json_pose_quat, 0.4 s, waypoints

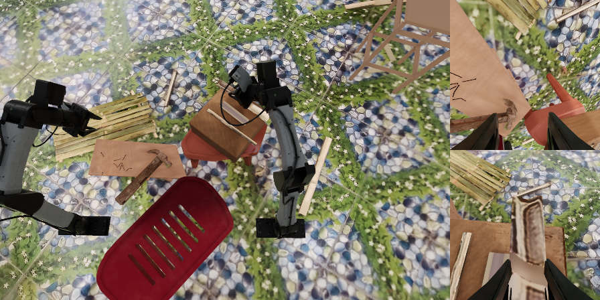R 502 -210 431, 40 65 -65, 84 -54 -2, 29. L 375 303 413, 24 -29 -93, 83 -43 35, 44. Camera 57 -181 1199, 27 0 -96, 1 -100 0
{"right": {"position": [0.502, -0.210, 0.431], "rotation": [0.209, -0.800, -0.431, -0.361], "gripper": 0.029}, "left": {"position": [0.375, 0.303, 0.413], "rotation": [0.189, 0.846, 0.498, 0.031], "gripper": 0.044}}

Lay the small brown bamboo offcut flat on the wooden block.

{"right": {"position": [0.523, -0.212, 0.416], "rotation": [0.193, -0.813, -0.417, -0.357], "gripper": 0.000}, "left": {"rotation": [0.189, 0.845, 0.498, 0.032], "gripper": 0.045}}
